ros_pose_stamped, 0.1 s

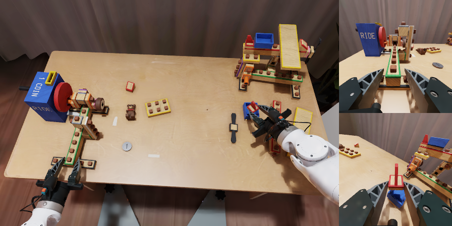R 531 -329 95, 80 43 -42, 55 -80 25, 30. L 307 318 41, 96 -1 -26, -1 -100 0, 49. Camera 105 -46 829, 47 3 -88, 7 -100 0
right_pose: {position: {x: 0.5311, y: -0.3295, z: 0.0953}, orientation: {x: -0.781, y: -0.315, z: -0.536, w: 0.057}}
right_gripper: {position: 0.0302}
left_pose: {position: {x: 0.3068, y: 0.3182, z: 0.0409}, orientation: {x: 0.794, y: -0.001, z: 0.607, w: 0.003}}
left_gripper: {position: 0.0490}

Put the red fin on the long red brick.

right_pose: {position: {x: 0.5437, y: -0.3546, z: 0.0954}, orientation: {x: -0.809, y: -0.238, z: -0.537, w: 0.039}}
right_gripper: {position: 0.0004}
left_pose: {position: {x: 0.3068, y: 0.3182, z: 0.0409}, orientation: {x: 0.794, y: -0.002, z: 0.608, w: 0.003}}
left_gripper: {position: 0.0499}
